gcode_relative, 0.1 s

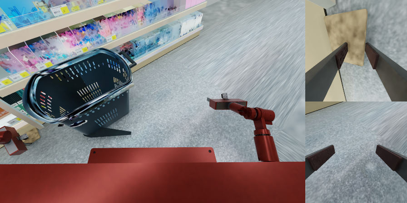R 600 -412 191, 73 -2 -68, 0 -100 2, 94. L 389 813 23, 26 22 -94, -72 -60 -34, 38. Base. Camera 114 -1 882, 56 0 -83, -1 -100 0

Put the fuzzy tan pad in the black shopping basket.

T2 G91 G1 X-0.5 Y0.6 Z-1.1 A0.0 B0.0 C0.0 S36.2
